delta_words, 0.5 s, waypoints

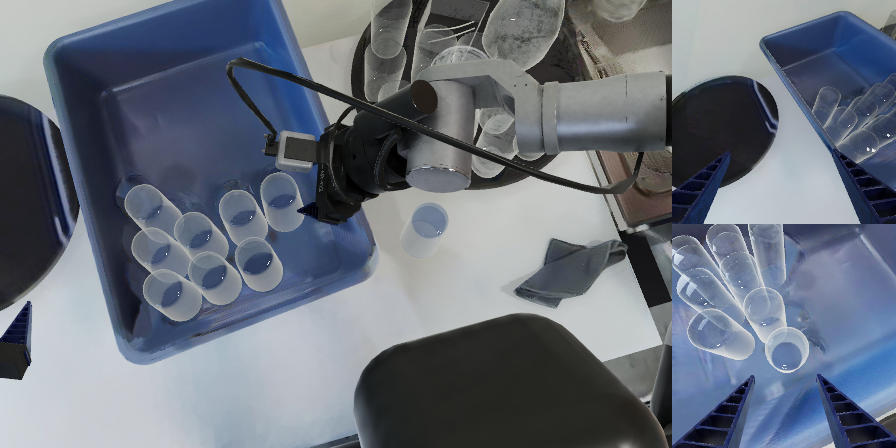R -44 862 285, -60 80 3, 6 0 100, 64. L -406 745 107, 8 58 81, 99 2 -11, 103. Camera 1013, 0 97 26, 100 0 0

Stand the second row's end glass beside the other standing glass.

R left 34 down 45 away 4 tipaway 0 close 1
